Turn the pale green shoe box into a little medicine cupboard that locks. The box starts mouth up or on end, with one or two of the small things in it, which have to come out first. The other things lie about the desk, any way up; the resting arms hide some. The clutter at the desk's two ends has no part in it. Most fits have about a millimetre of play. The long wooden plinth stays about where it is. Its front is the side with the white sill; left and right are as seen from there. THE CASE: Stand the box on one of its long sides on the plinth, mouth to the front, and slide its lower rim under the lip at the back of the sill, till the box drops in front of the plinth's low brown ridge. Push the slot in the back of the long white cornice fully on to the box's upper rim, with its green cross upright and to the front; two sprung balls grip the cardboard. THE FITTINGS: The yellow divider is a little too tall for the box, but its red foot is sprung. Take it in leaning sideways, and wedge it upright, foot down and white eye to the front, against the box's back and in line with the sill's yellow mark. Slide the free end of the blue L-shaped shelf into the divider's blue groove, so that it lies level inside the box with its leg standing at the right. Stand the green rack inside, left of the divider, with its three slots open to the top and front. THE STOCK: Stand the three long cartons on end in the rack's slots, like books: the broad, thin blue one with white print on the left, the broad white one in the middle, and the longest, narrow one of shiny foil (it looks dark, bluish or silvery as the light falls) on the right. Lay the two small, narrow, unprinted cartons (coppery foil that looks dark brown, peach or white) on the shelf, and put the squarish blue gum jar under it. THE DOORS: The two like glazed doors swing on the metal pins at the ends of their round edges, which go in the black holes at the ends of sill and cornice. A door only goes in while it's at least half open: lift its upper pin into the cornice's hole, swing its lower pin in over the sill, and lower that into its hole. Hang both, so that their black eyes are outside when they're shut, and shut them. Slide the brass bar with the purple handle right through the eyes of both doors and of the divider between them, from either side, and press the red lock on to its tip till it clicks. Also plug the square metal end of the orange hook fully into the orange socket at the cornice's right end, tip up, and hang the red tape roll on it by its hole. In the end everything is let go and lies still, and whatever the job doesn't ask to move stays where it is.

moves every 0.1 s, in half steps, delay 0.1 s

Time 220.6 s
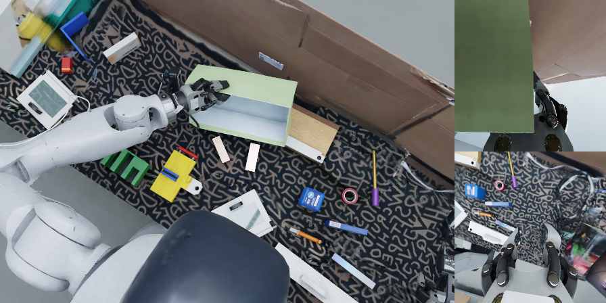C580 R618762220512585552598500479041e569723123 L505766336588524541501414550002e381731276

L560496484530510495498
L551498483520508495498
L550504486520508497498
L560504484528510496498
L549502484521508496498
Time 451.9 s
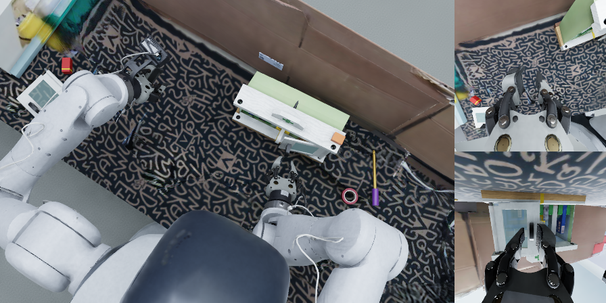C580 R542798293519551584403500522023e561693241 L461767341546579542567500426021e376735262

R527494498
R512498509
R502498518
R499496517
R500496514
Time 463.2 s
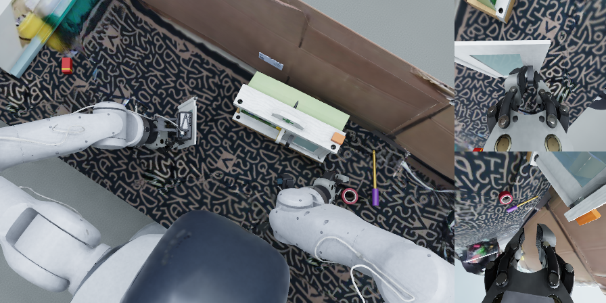C580 R573777277556575534507454589023e576668225 L474799308560580503499505400011e371712279

R513494490507518512500e513488480 L562498485493496481490
R519490488508520514500 L574496480491496477490
R510494494506512510500 L545496489494498487490
R507494493508512509500 L548496489494500487490
R510494489509516511500 L563496487491498482490
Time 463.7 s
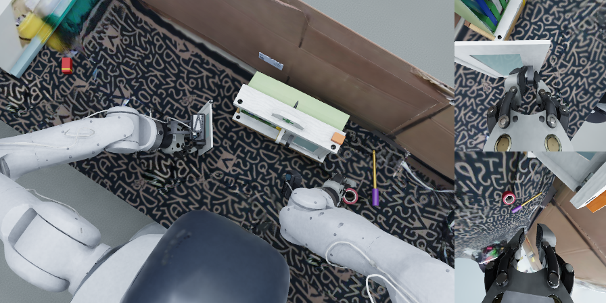C580 R576776274554578531524450584023e581667220 L488798305571571500502498400011e375723277

R515492486508518514500 L574494480489498479490
R508494495506512510500 L546496488493500485490
R508494495508512509500 L548496489493500485490
R511494491510516513500 L563496487491498482490
R516494488511520514500 L574492480491500477490
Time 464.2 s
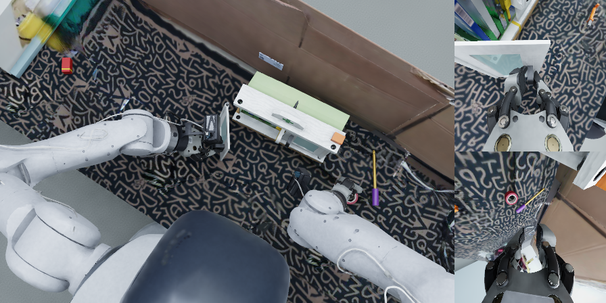C580 R579775271551581529538449577023e585667214 L501797301580560496502491400011e381731276

R510494494508512509500 L546496488494500487490
R513494490510516513500 L517498497
R518492484514524519500
R523490481518528522500
R523490481520528521500
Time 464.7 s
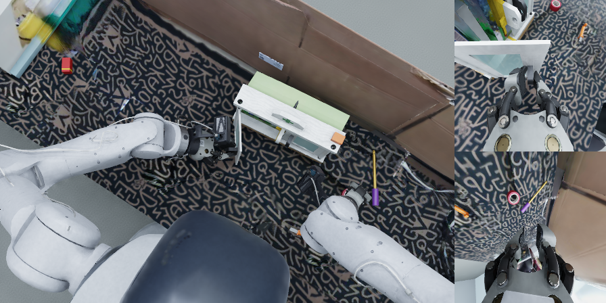C580 R584774267545585529558448562023e592669203 L507797300583556494501488401011e385736275

R525492480518528522500
R527494479519530523500
R527492479521530522500
R526492477518528522500
R526492477519528523500
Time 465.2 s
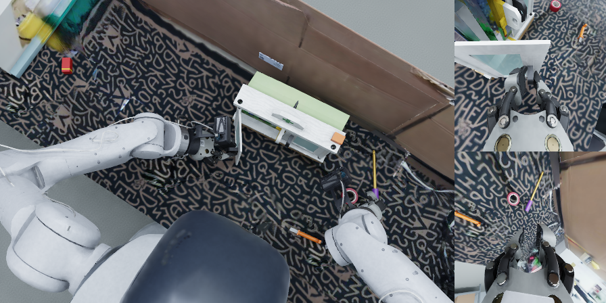C580 R590773262536587533581454536023e598674184 L507797300583555494501488401011e385736275

R525492480521528522500
R527492479521528522500
R524492478521526522500
R527490479523526521500
R525488480524528523500
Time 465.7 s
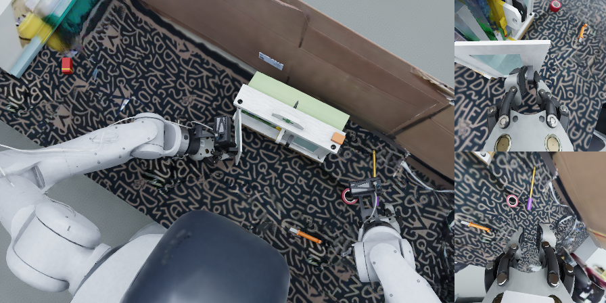C580 R597771256526587542595469505023e599684160 L507797300583555494501488401011e385736275

R525488480522528524500
R527488479524526523500
R526486481522524520500
R522486486519520516500e471554438
R518486491516516514500
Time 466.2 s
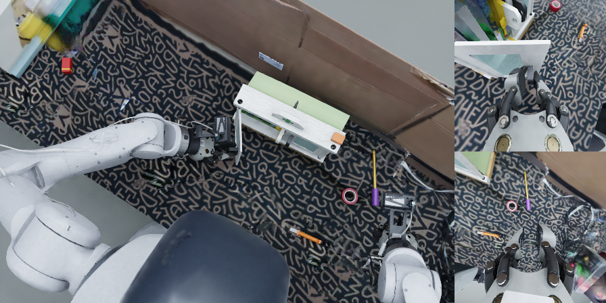C580 R603768251521583552598487482023e594696143 L507797300583555494501488401011e385736275

R511496491508510509500
R510496494507508507500
R510494494510508508500
R513492494510510508500e479538473
R513492494509510506500e478540476
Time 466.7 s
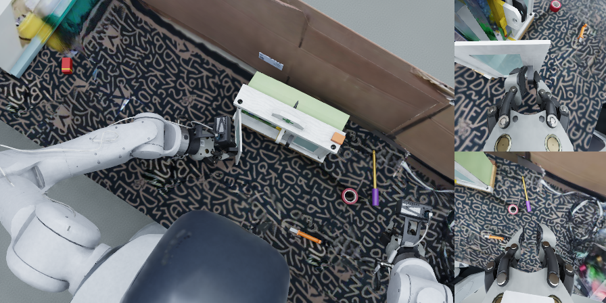C580 R605768249518581556597496474023e590703137 L507797300583555494501488401011e385736275

R512486500511510507500
R510490496509508506500
R506494499505504504500
R504496502
R504496502
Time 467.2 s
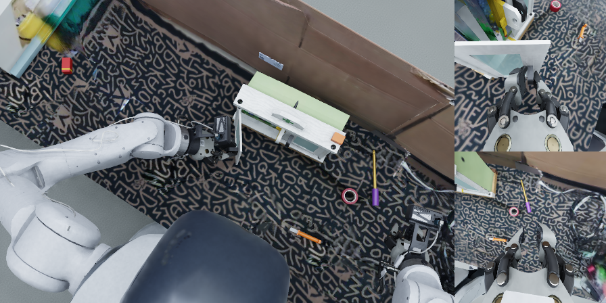C580 R606767248518579558596501470023e587708134 L507797300583555494501488401011e385736275

R501496502
R501496502
R501496502
R501496502
R501496502
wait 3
L498496501
L499490503
L499492503
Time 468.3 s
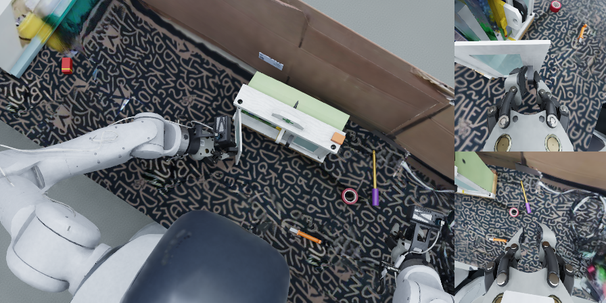C580 R606767248518579559595501470023e587708133 L507796300583555494501488401011e385736275

L498492501
L500492500
L500490500
L500490500
L499488503
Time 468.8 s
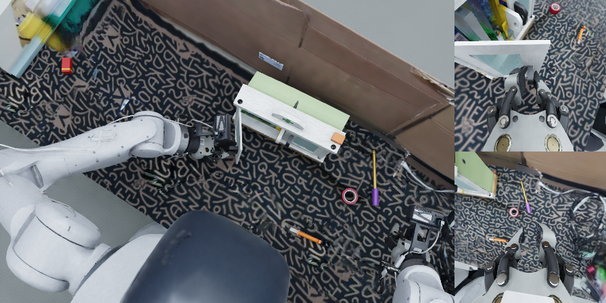C580 R606767248518579559595501470023e587708133 L507794300583555494501488401011e384735275

L501486502502500499490
L501490502
L500492500
L500490500
L500498500504500500490
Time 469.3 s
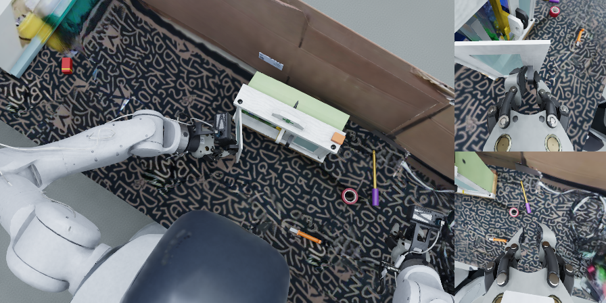C580 R606767248518579559595501470023e587708133 L507791301583555495502489401011e384735275

L501506502508500497490
L501508497
L501510497505500497490
L503510501507500496490
L502512499505502497490
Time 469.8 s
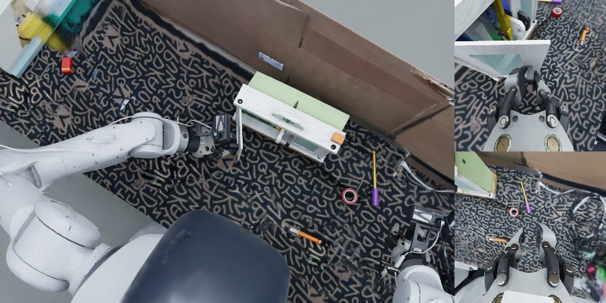C580 R606767248518579559595501470023e587708133 L508793302585553499502495400011e384735275

L502510499505502497490
L500508500505500497490
L502508499505500497490
L500510496
L499510494
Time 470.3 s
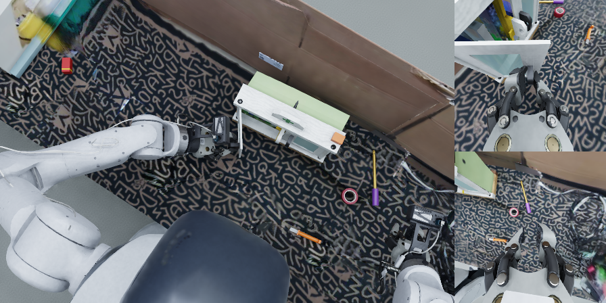C580 R606767248518579559595501470023e587708133 L508794303586551501501499400011e384736274

L500510496
L501512497
L501510497
L501506497
L500500500
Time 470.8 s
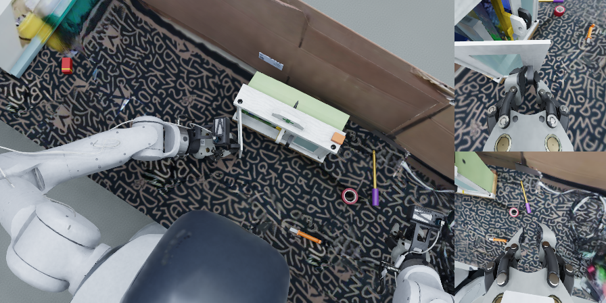C580 R606767248518579559595501470023e587708133 L509796303586550501501499400011e385737273

hold
hold
hold
L511502498500488500507
L521504496500476500500
L527504495498472501500
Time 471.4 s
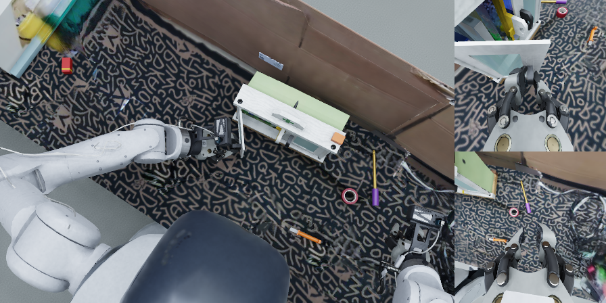C580 R606767248518579559595501470023e587708133 L511796303586550508510499401011e386739271

L528504496498470501500
L528504499500468500500
L527504502500468500500
L528504504498468501500
L526504505498468501500
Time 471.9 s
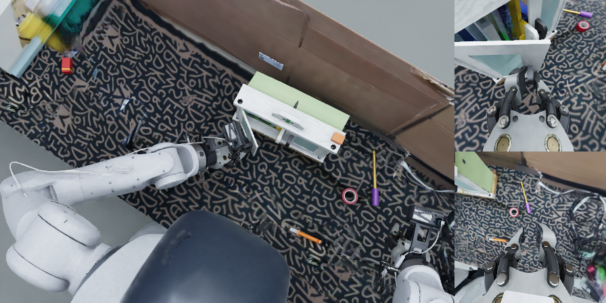C580 R606767248518579559595501470023e587708133 L518796304580551533539499408011e393748263

L526504507500470500500
L528504511500470500500
L527504514500468500500
L526504515500468500500
L524504516498468501500
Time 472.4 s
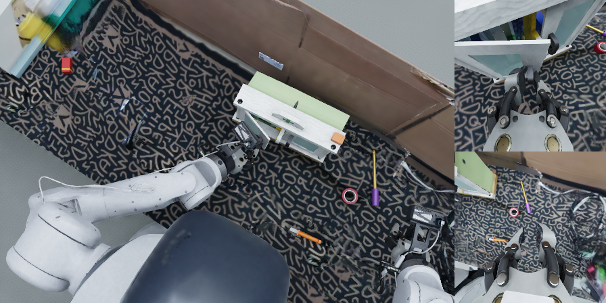C580 R606767248518579559595501470023e587708133 L525796308567550555564499423011e405756256

L522504517498468501500
L512504509500482500514
L504504500500496500513
L501502497500500500508
hold
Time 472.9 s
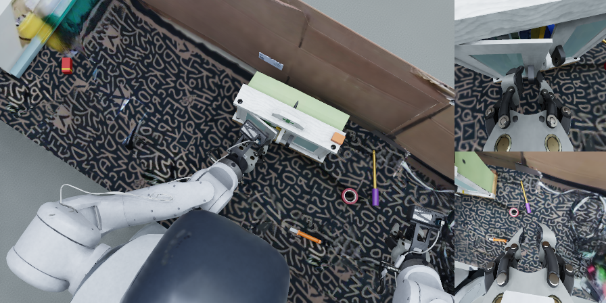C580 R606767248518579559595501470023e587708133 L528796310558551564574499433023e412759252

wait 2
L488502484
L475504471
L472504466
L473502467
L471500492
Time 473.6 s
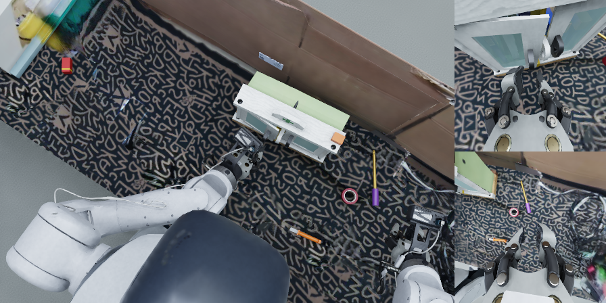C580 R606767248518579559595501470023e587708133 L523796304558550564574499433023e408758250

L471500513
L480498517e486496492
L501498513e506502494
L516498514
L513498513
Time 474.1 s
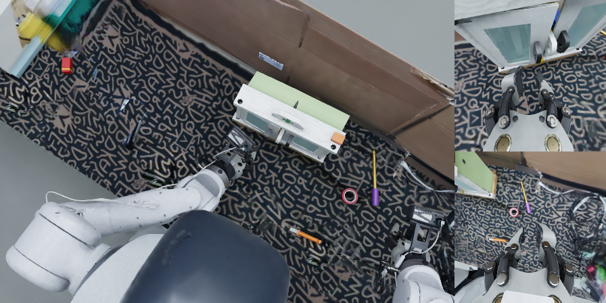C580 R606767248518579559595501470023e587708133 L521796307558550564574499433023e406758249

L510498513
L511500510
L512500511
L507500507
L507500507
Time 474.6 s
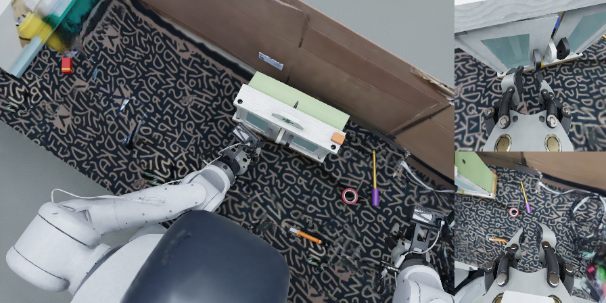C580 R606767248518579559595501470023e587708133 L523796309558550564574499433023e409758250

L508500509
L511500510
L508500509
L505500504
hold
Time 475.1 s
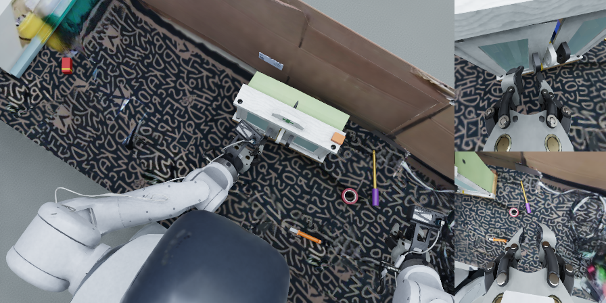C580 R606767248518579559595501470023e587708133 L525796310558550564574499433023e411759251

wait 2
L500500504
L503500508
L503498508
L504498507
L504500507
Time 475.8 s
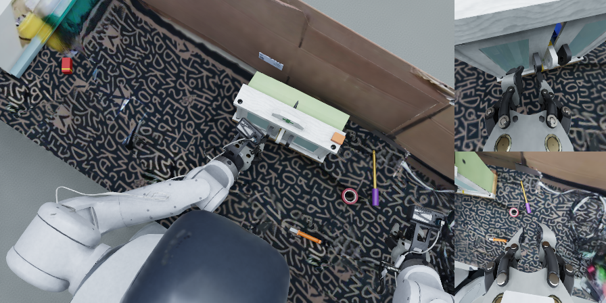C580 R606767248518579559595501470023e587708133 L525796312558550564574499433023e411759252

L503500508
L498498501
L500500500
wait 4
R503502498e500502500
R513508494498502501500e497508499
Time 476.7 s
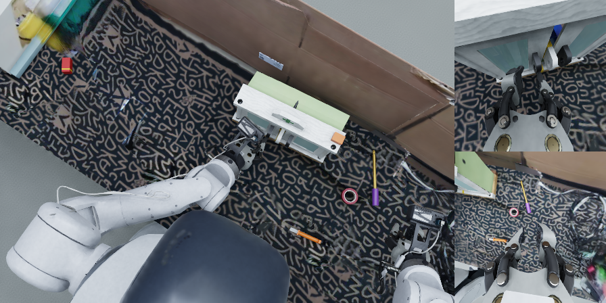C580 R607767248518579559595501470023e586709133 L526796312558551563574499433023e412759252

R523520488497506502500e496516500
R532530483495508503500e493526500
R535540481494508506500e490536504
R536548482494508509500e491544508
R529556487490506511500e492550517
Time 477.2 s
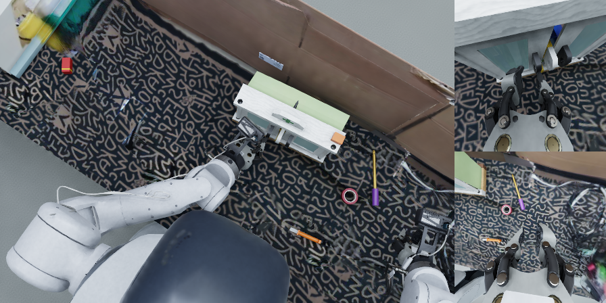C580 R614775244518583554594502465023e585716135 L526796312558551563574499433023e412759252

R520562495490504511500e495556526
R510564505491500512500e496558535
R497568518490496514500e499558548
R488566531489492512500e504556559
R479560541487486510500e507550568
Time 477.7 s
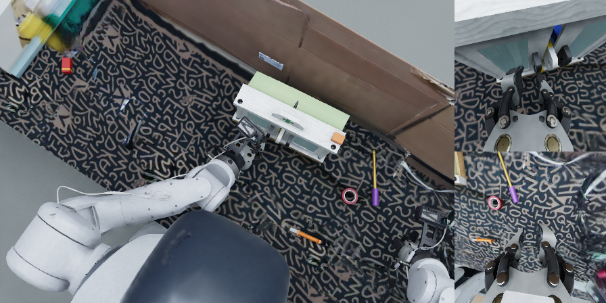C580 R615795246506590543594508468023e584729146 L526796312558551563574499433023e412759252

R475552551486482508500e510542576
R474544556484480505500e513532581
R477532557486478500500e514522583
R481522557486478497500e514512579
R487512551485478495500e513504574
